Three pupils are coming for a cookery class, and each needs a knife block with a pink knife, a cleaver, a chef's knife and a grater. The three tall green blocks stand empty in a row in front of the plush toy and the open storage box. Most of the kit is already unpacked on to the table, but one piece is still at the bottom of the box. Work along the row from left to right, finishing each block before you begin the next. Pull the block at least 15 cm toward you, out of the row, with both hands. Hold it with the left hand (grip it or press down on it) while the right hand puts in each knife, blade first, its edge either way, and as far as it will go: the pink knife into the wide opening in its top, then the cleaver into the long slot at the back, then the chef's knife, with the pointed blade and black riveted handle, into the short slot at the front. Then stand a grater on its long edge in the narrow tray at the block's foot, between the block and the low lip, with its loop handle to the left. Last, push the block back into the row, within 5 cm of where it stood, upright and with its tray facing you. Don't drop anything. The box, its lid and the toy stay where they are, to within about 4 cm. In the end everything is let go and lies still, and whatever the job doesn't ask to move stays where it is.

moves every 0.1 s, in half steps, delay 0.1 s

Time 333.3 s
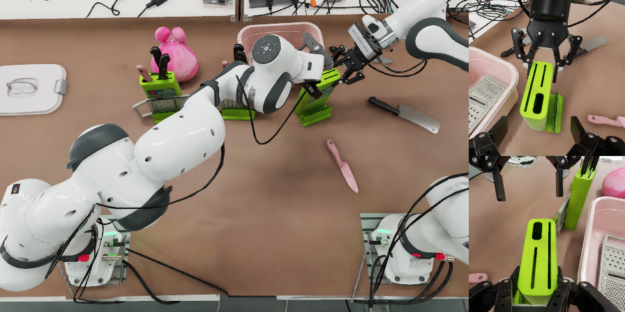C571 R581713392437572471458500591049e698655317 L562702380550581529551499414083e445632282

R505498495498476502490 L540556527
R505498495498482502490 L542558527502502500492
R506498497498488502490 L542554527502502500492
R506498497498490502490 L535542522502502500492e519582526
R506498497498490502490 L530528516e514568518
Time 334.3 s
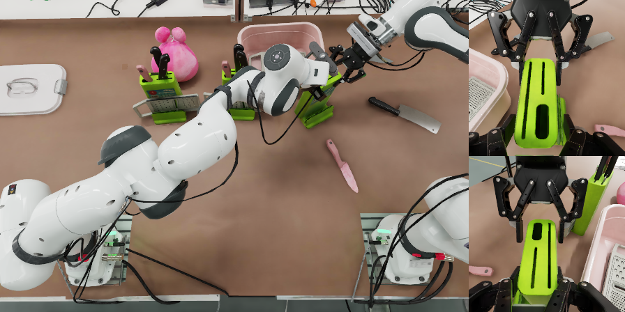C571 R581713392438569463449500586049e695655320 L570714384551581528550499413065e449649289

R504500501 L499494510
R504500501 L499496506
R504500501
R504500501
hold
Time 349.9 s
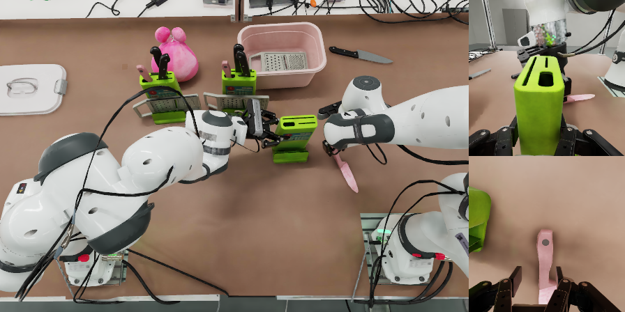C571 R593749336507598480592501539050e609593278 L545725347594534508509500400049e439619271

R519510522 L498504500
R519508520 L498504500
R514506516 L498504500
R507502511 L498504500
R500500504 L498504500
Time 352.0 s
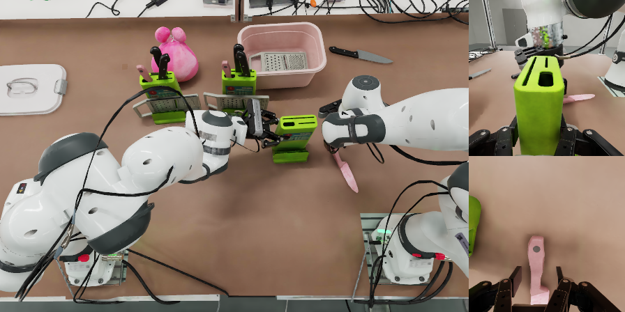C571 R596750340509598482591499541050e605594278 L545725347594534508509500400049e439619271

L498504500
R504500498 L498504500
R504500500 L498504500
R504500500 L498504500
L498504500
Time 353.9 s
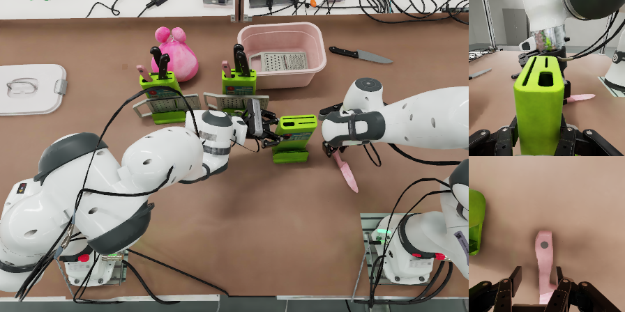C571 R594752336504597478593505536050e605594279 L545725347594534508509500400049e439619271

R512530519505496491500
R515528520505496491500
R513522521505496491500
R511520521505496493500
R509518521505496493500
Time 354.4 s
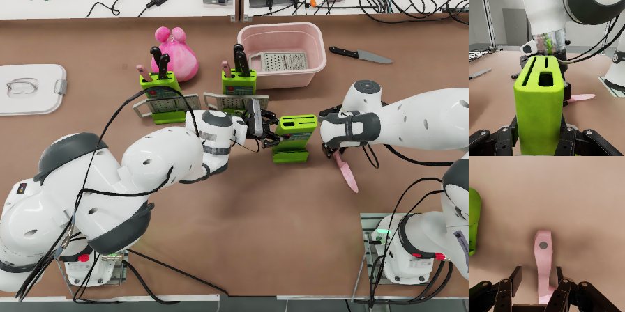C571 R594754336504598478593504536050e603596280 L545725347594534508509500400049e439619271

R509518521505496493500
R510516519503498494500
R510514515503498494500
R509510509
R504504503
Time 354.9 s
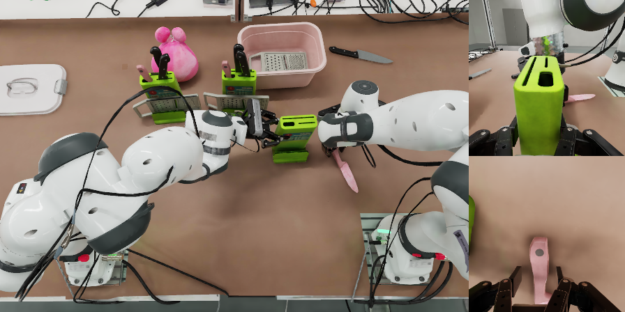C571 R595756338508598480593500538050e600597280 L545725347594534508509500400049e439619271

hold
R496496499
R496494497
R496494497
R496494497
R496494497
R496494497
R496494497
R496494497
R498494496
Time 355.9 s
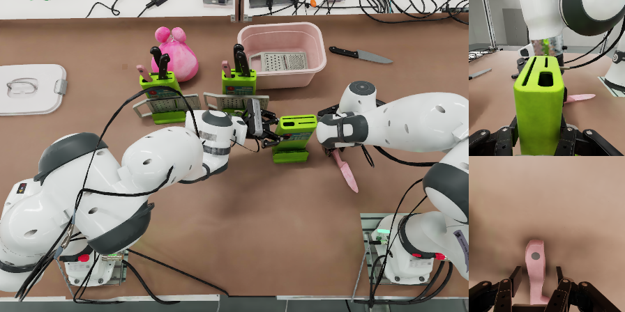C571 R595757339508598481592500538050e598598280 L545725347594534508509500400049e439619271

R498496496
R500498496
R503500494
R503500494
R505502493
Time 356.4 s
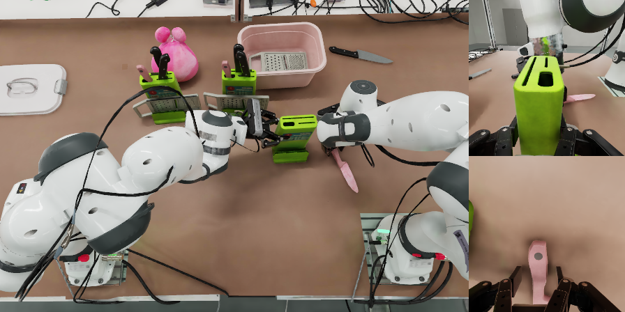C571 R595756339507598481593501538050e599598280 L545725347594534508509500400049e439619271

R503500496
hold
hold
hold
hold
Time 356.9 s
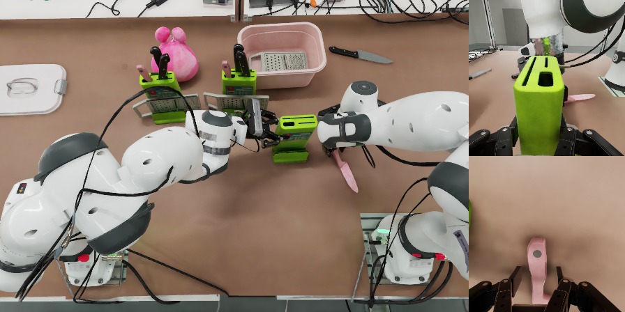C571 R595756338507598480593501538050e599598280 L545725347594534508509500400049e439619271

hold
hold
R502500500500500500460
R500500500500500500460
R500500500500500500460
R500500502500500500467
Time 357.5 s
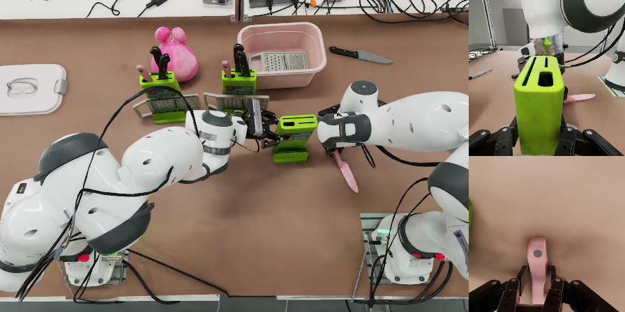C571 R595756338507598480593501538024e599598280 L545725347594534508509500400049e439619271

R500500502500500500477
R500500502500500500477
R500500502500500500477
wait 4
R500494502
R500486502
R503462506500502496490
R501438510497504494490
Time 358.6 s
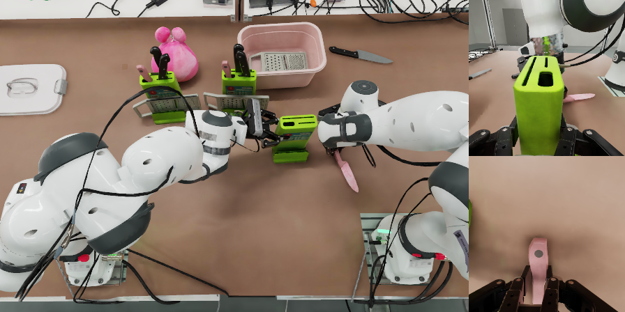C571 R596755339508598481592500539024e602596279 L545725347594534508509501400049e439619271

R499412520497510488490
R494392533496516484490
R489378556499520478490
R485370576502522471490e494498468
R476366586512522466490e463508458
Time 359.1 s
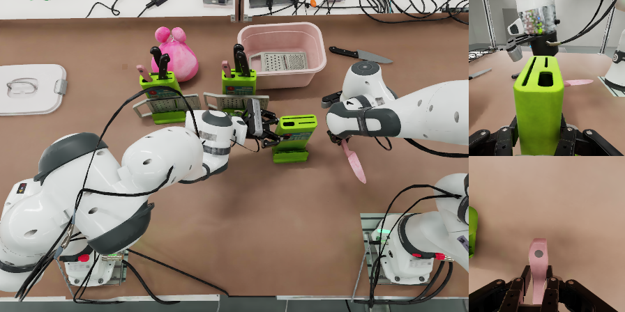C571 R597735347517596479595490530024e610592275 L545725347594534508509501400049e439619271

R473362592519520461490
R462360585531516460490
R453358576539514457490
R439360558547510460490
R427360543554508461490
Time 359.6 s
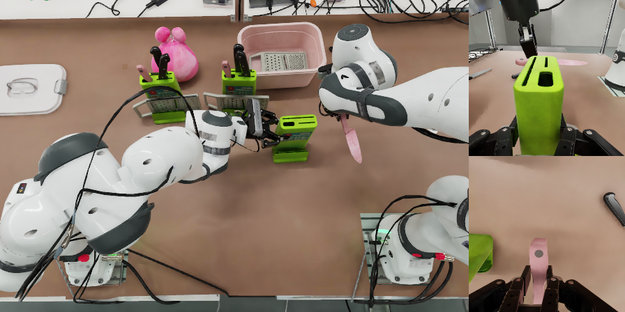C571 R588713360529595491595473517024e607592266 L545725347594534508509501400049e439619271

R421364526560506466490
R417366514563502470490
R419370500566500478490
R420372492566498482490
R422376486567496490490
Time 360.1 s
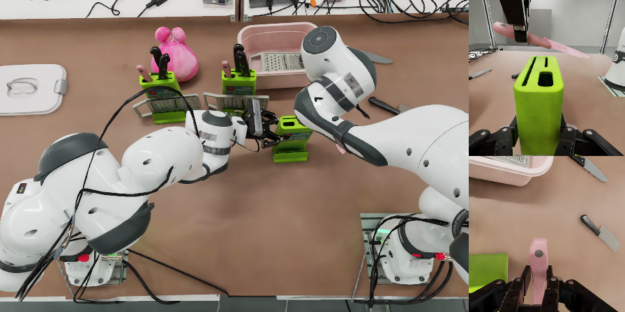C571 R573696360538591517592461507024e600597248 L545725347594534508509501400049e439619271

R421382482568496496490
R427390477569494502490
R432394472567492506490
R440398471566490510490
R446400468564490514490
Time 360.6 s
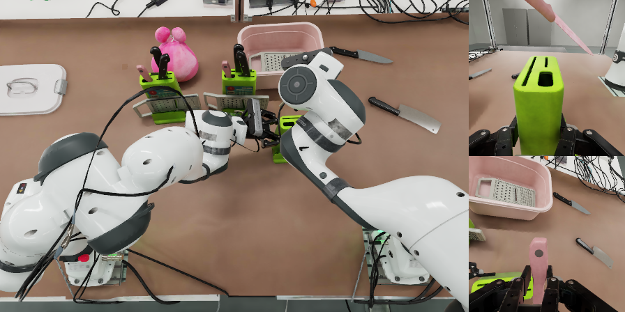C571 R557680356534580549592462499024e600605225 L545725347594534508509501400049e439619271

R452402468563490516490
R456402467563490520490
R462404468561488523490
R468406470560486525490
R476410473560486527490
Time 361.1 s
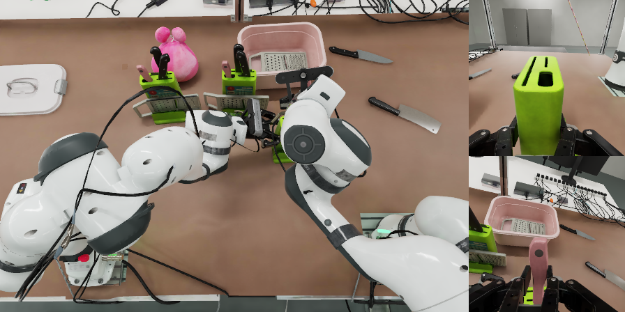C571 R547668352519565574597474498024e605617207 L545725347594534508509501400049e439619271

R480414472558486529490
R485420474558486531490
R489424473558486531490
R489442475554488530490
R487460475550490526490
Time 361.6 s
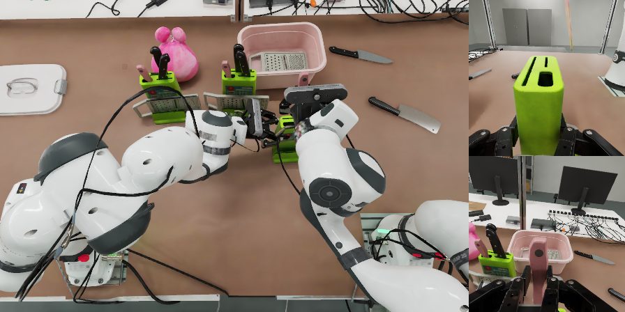C571 R542659349499542591600494504024e609630195 L545725347594534508509501400049e439619271

R489476479539494519490
R490484483530496512490
R492484487523498509490
R488484487519500508490
R491482489517500508490
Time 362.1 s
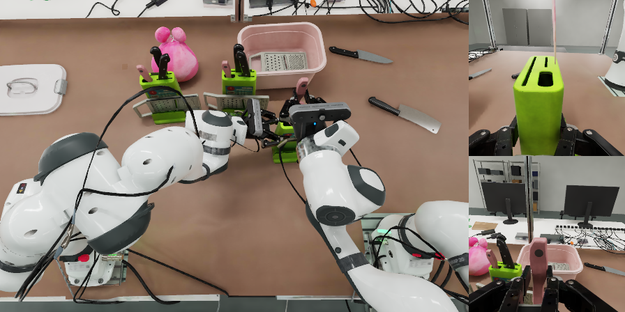C571 R541662348494533594600498507024e609638191 L545725347594534508509501400049e439619271

R489484491517500506490
R491484493517500506490
R491482495515500504490
R494478497515502504490
R496472499515502504490
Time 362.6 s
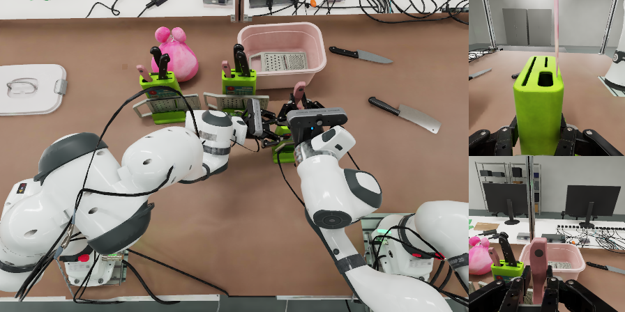C571 R540664347494532594600499507024e609640190 L545725347594534508509501400049e439619271

R496472499515502506490
R496472497515502504490
R496472497515502504490
R496472497515500504490
R496474499512500502490
R498478498510500501490
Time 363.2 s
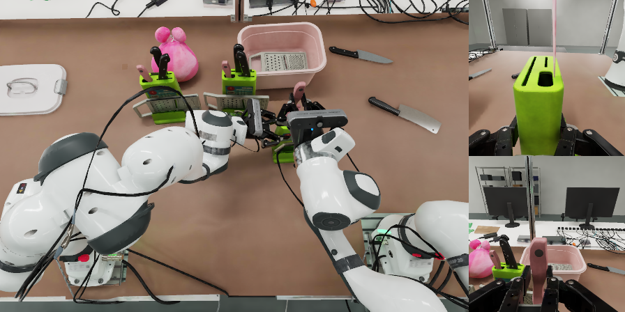C571 R540662347493528596600501507024e608644189 L545725347594534508509501400049e439619271

R500486500506500499490
R500492500
hold
hold
R500504500
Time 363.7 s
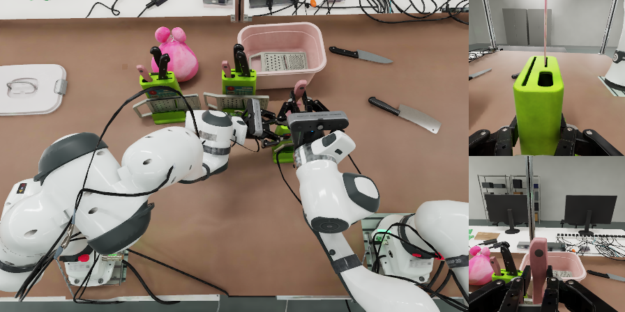C571 R540660347494525597600500506024e608647188 L545725347594534508509501400049e439619271

R500504500
R500504500
R500504500
R500504500
R500504500
R500504500
R500504500
R500504500
R498504500
R498504498
R498504498
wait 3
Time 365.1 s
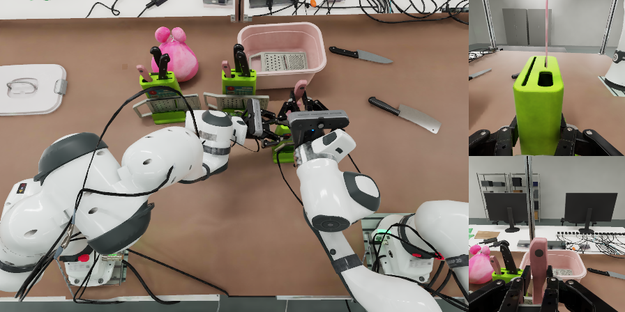C571 R540661347493527596600501507024e608646189 L545725347594534508509501400049e439619271

hold
hold
R498512496501500494490
R495524495501500490490
R496542497499500490490
R496554497499502494490
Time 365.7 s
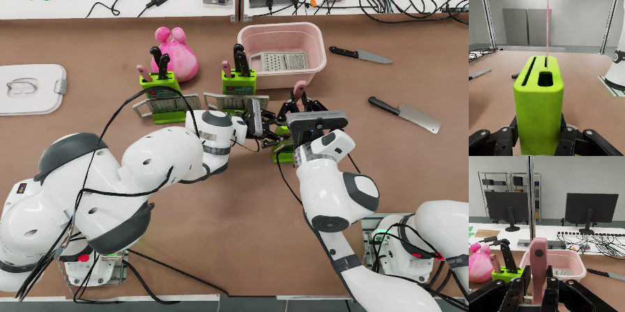C571 R539663347493527596600498507024e608646189 L545725347594534508509501400049e439619271

R500574500
R502588502
R505596505
R507590509
R507568511505504505490
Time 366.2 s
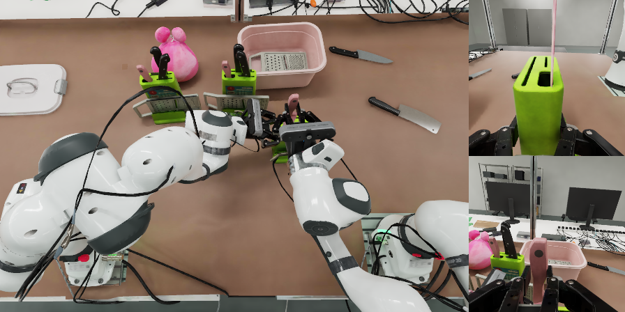C571 R538679345494529595599494508024e606649189 L545725348594534508509501400049e439619271

R506554513505504505490
R506542513507504505490
R505536511507504505490
R505532511507504505490
R505526511507504505490
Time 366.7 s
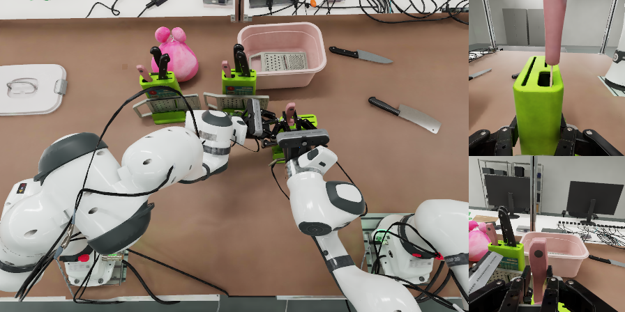C571 R538688345494530595599494508024e604651189 L545725348594534508509501400049e439619271

R506516513509504505490
R508514513509504505490
R508514513509504505490
R508514513509504505490
R508516515509504505490
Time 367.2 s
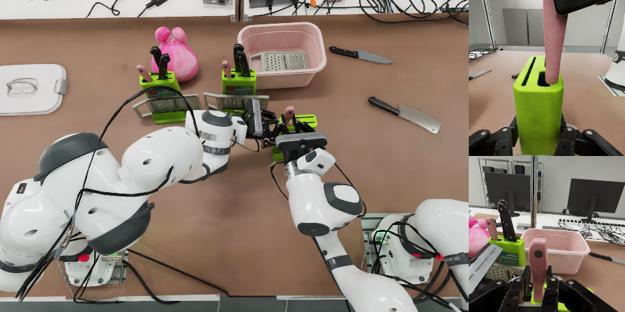C571 R538691345493531595599494509024e604651189 L545725348594534508509501400049e439619271

R508512515509504505490
R508510513509504505490
R508510513509504505490
R508510513509504505490 L500504498
R508510513509506505490 L500504498
R508510513509506505490 L500504498
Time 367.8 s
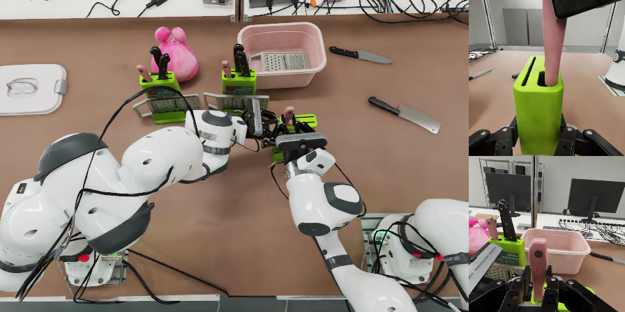C571 R538691346493530595599495509024e603652189 L544725348594534509509501400049e439619271

R507510511508504503490 L502504498
R505510509506504501490 L501502496
R503510508 L501502496
R503510506 L501502496
R502510504 L501502496
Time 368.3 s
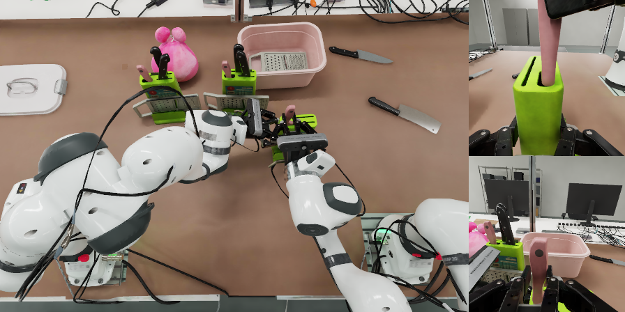C571 R539691347494526596600496508023e603656189 L544725348594534509509501400049e439619271

R502510504 L501502496
R502510504 L501502496
R502510504 L501502496
R501508508 L501502496
R501506512 L501502496
R500506516 L501502496
R500506518 L501502496
R496500515 L501502496
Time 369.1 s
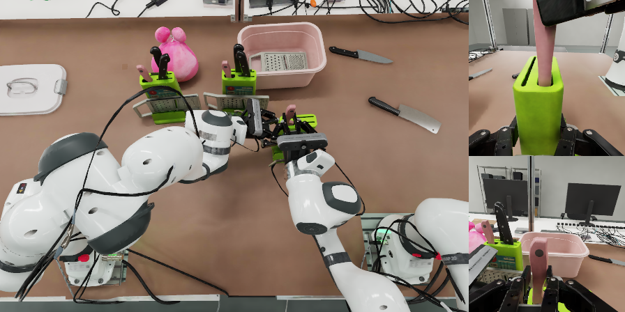C571 R540692348495526596600495507023e602657189 L544725348593534509509501400049e439619271

R495496511 L501502496
R498494502 L503502494
R498494498 L503502494
R498494498 L503502494
R498492498 L503502494
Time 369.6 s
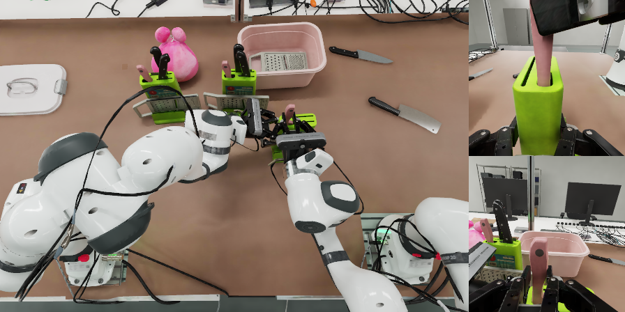C571 R539693348495526596600495507023e601657190 L544725348593535509509501400049e439619271

R498490498 L503502494
R498490498 L503502494
R498490498 L503502494
R498490498 L503502494
R498490498 L503502494
R500490500 L503502494
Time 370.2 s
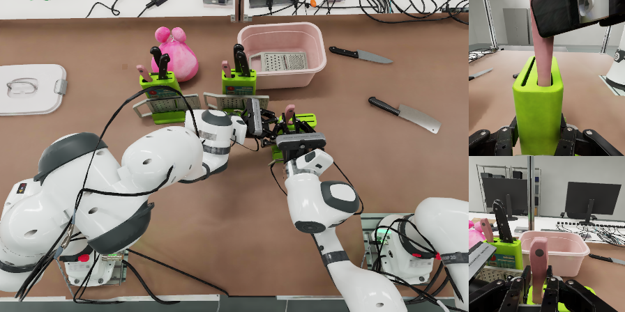C571 R539693348495527596600496507023e601657190 L544725348593535509509501400049e439619271

R500492500 L503502494
R502494498 L503502494
L503502494
L503502494
L503502494
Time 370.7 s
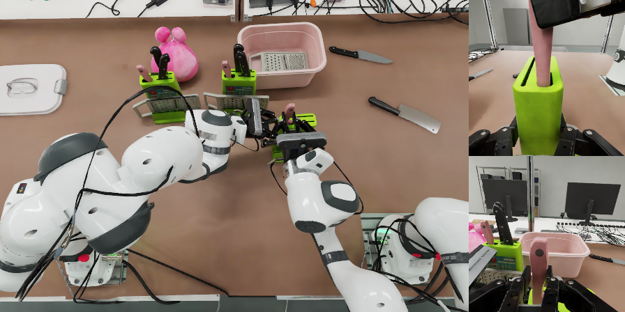C571 R539692348495526596600497506023e601657190 L544725348593535509509501400049e439619271

L503502494
L503502494
L503502494
L503502494
L503502494
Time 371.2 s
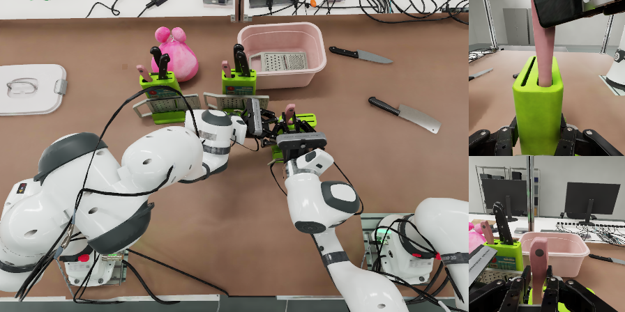C571 R539692348495527596600497506023e601657189 L544725348593535509509501400049e439619271

L503502494
R500504498502498500490 L503502494
R498508496506498499490 L503502494
R498514496506498499490 L503502494
R498520496506498501490 L503502494
R498520496506498501490 L503502494
R498522498506498503490 L503502494
R498522498504498503490 L503502494
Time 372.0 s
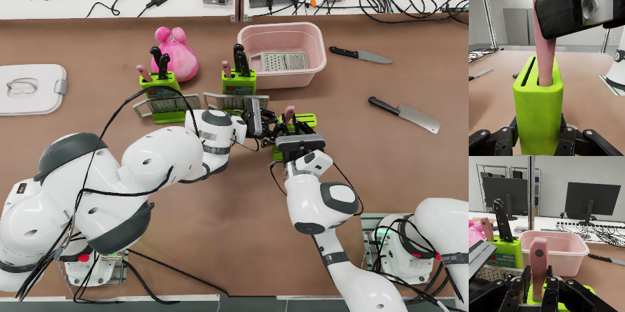C571 R539694348495526596600494507023e601658189 L544725348593535509509502400049e439619271

R496524499505498505490 L503502494
R496526500505498505490 L503502494
R496526500505498505490 L503502494
R494528501505498507490 L503502494
R494526503505498507490 L503504494
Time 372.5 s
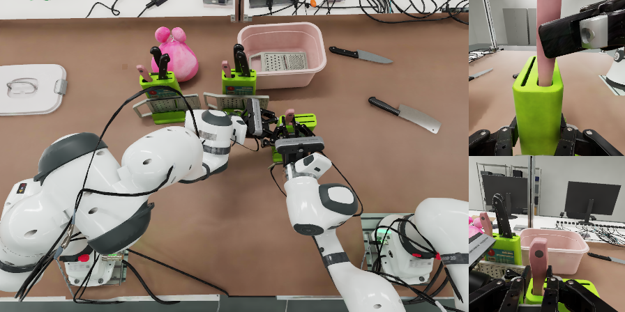C571 R540698347495526596600494507023e601660189 L544725348593535509509502400049e439619271

R492526503505498507490 L503504494
R493526505505498507490 L503504494
R491528505505498505490e488522503 L501504494
R493532505503498506490e489520505 L503502494
R493538505503498506490 L503502494
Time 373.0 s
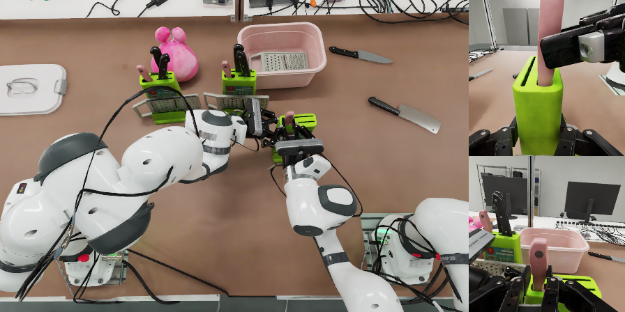C571 R540699347495525597600495506023e601661189 L544725348593535509509502400049e439619271

R500500500500500500490 L503502494
L503502494
L503502494
L503502494
R496504502500500504490 L503502494
R495508507501498508490 L503502494
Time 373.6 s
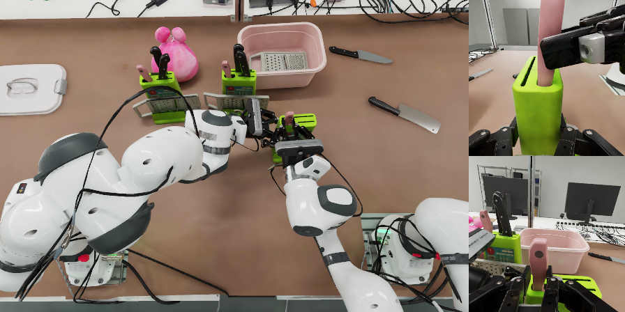C571 R540699347495525597600494507023e601662189 L544725348593535509509502400049e439619271

R495514507501498508490 L503502494
R495520507501498506490 L503502494
R495524507501498506490 L503502494
R495530507501498506490 L503502494
R495536507 L503502494
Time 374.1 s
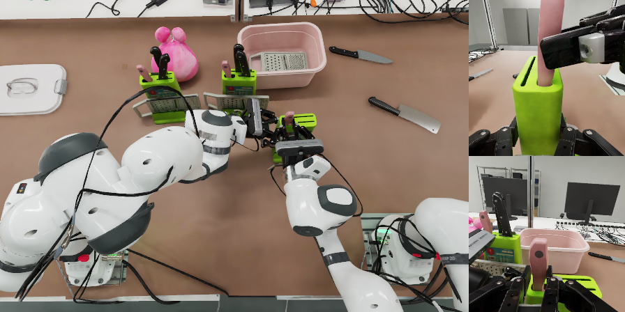C571 R540699347495525597600495506023e601662189 L544725348593535509509502400049e439619271

R493540507 L503502494
R500500500500500500490 L503502494
L503502494
L503502494
L503502494
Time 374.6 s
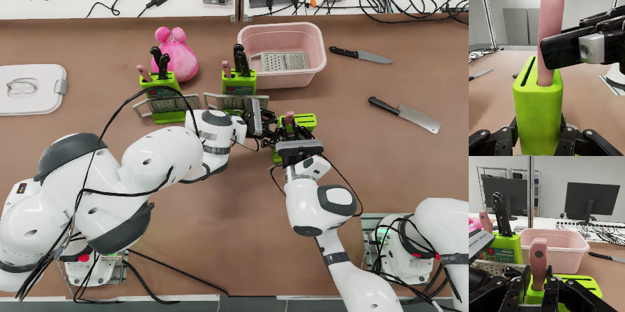C571 R540699347495525597600495506023e601662189 L544725348593535509509502400049e439619271

R500500500500500500514 L503502494
R500500500500500502511 L503502494
R500500500500500502511 L503502494
R500502500500500502505 L503502494
R502504500 L503502494
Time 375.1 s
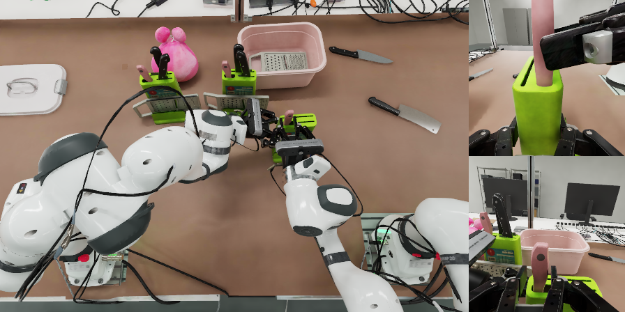C571 R540698347495524597600495506034e601662189 L544725348593535509509502400049e439619271

R502506500 L503502494
R502506500 L503502494
R502506500 L503502494
R502506500 L503502494
R502506500 L503502494
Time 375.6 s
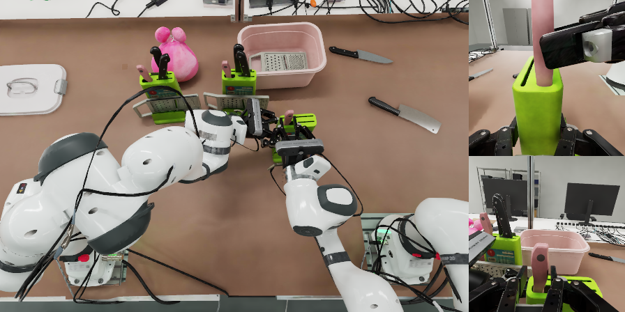C571 R540699347495524597600496506034e601662189 L544725348593535509509502400049e439619271

R502506500 L503502494
R502504500 L503502494
L503502494
R501498494 L503502494
R502496486 L503502494
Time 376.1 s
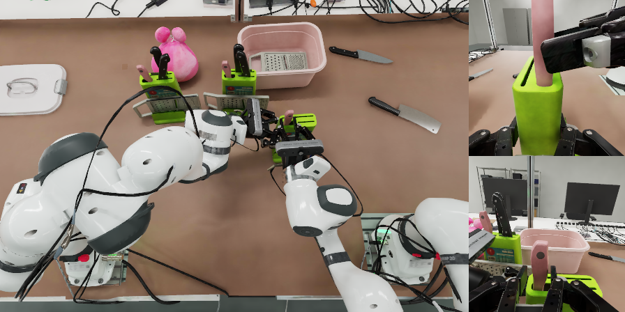C571 R540699347495524597600495506034e603662188 L544725348593535509509502400049e439619271

R504490465 L503502494
R506486449498500498500 L503502494
R514480438491500495500e573456473 L503502494
R520474435485500492500 L503502494
R532476450472498485500 L503502494
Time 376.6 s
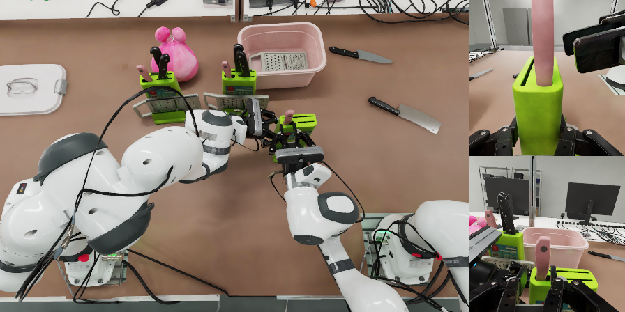C571 R540697339494525597600494507034e609658186 L544725348593535509509502400049e439619271

R540486465459498479500 L503502494
R552494481448496472500 L503502494
R558504493440494469500 L503502494
R563510502436492468500 L503502494
R567516506436490468500 L503502494
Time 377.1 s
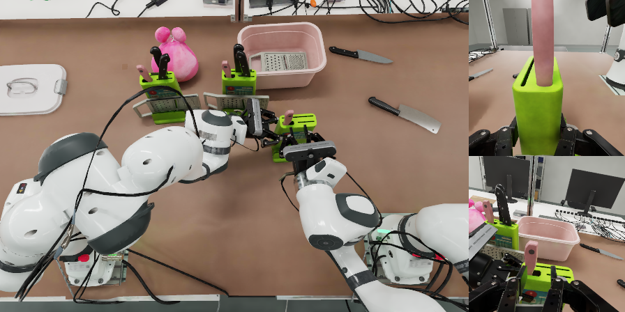C571 R548691336498545589598482511034e619637189 L544725348593535509509502400049e439619271

R572520511436488470518 L503502494
R574522515440486471518 L503502494
R573524523444484475518 L503502494
R572526529449484478505 L503502494
R556522529458486483500 L503502494
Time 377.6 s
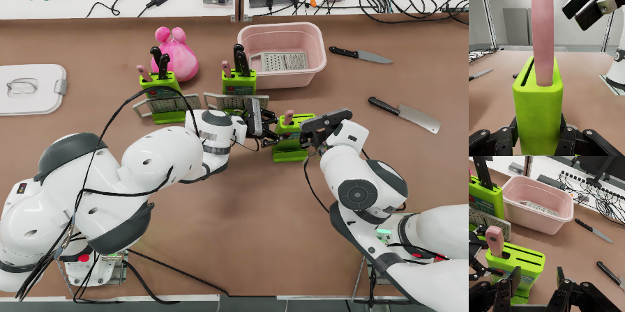C571 R566694341505574567592470526052e625610205 L544725348593535509509502400049e439619271

R555522534464486484500 L503502494
R553520538466484486500 L503502494
R560518545468484486500 L503502494
R541510537475488491500 L503502494
R544512543477488493500 L503502494
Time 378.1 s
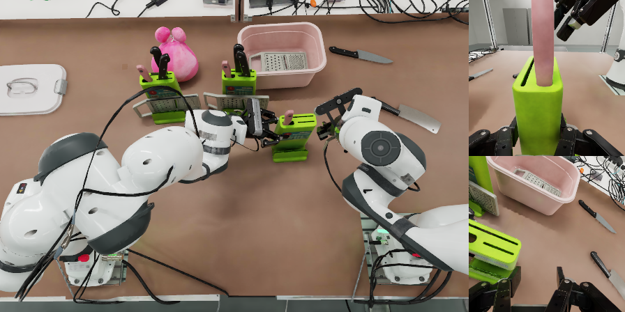C571 R579699347508585552587468538052e627599217 L544725348593535509509502400049e439619271

R546514549477488493500 L503502494
R558516559477486491500 L503502494
R547510555481488492500 L503502494
R550512558481488494500 L503502494
R548512563481486494500 L503502494
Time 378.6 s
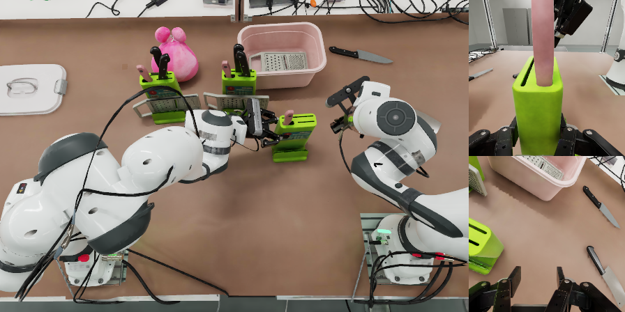C571 R590705351510590543583468546052e626594227 L544725348593535509509502400049e439619271

R553514570479486495500 L503502494
R540508566484488498500 L503502494
R543510569484488498500 L503502494
R547512573484486498500 L503502494
R558516577482484498500 L503502494
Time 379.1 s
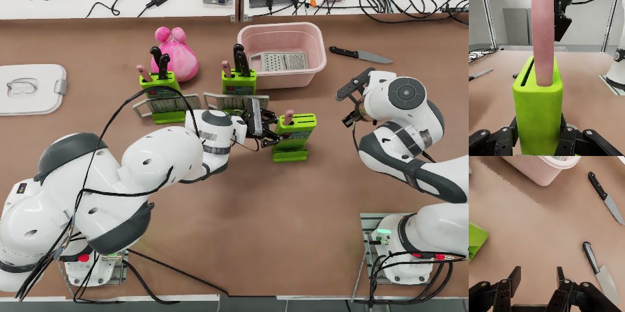C571 R601710357512594533578470555052e626589240 L544725348593535509509502400049e439619271

R547510571486488500500 L503502494
R551514572486488500500 L503502494
R554516574486486500500 L503502494
R562520579484484500500 L503502494
R553514572488488499500 L503502494
